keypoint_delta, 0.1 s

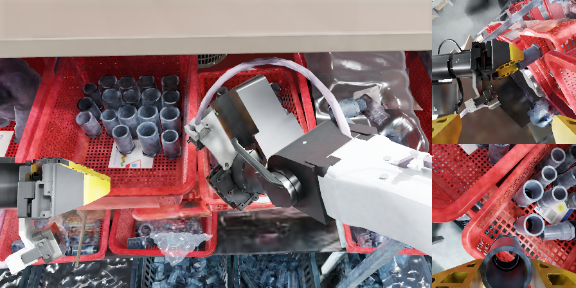R 27 474 282, -24 84 49, 70 -19 69, 33. L -152 421 230, 96 23 13, -26 79 55, 69. Camera 616, 0 82 58, 100 0 0

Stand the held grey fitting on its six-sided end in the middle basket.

R525516531527507502529521465 L498500494496507500501499498
